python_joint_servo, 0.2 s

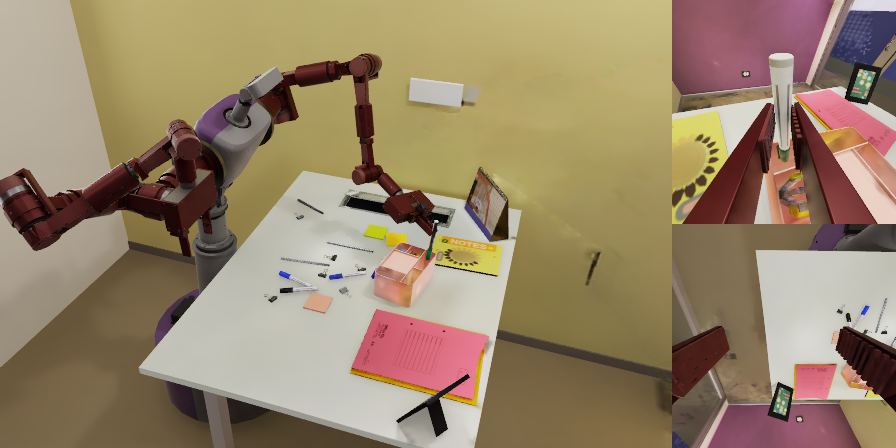R joints 118 25 -43 -113 137 116 -135, 182 -473 417, 0 1 -100, -1 100 1, 92. L joints 135 -89 -104 -94 -151 -55 -5, 662 110 179, 80 -52 -30, -48 -85 20, 13. Camera 918 -1470 1279, -29 77 -56, 94 35 0
right.servo_j([2.064, 0.445, -0.744, -1.967, 2.391, 2.024, -2.349])
right.gripper.move(0.092)
left.servo_j([2.360, -1.549, -1.815, -1.648, -2.630, -0.963, -0.093])
left.gripper.move(0.013)

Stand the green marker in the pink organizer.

left.servo_j([2.400, -1.549, -1.813, -1.632, -2.621, -0.985, -0.088])
left.gripper.move(0.006)
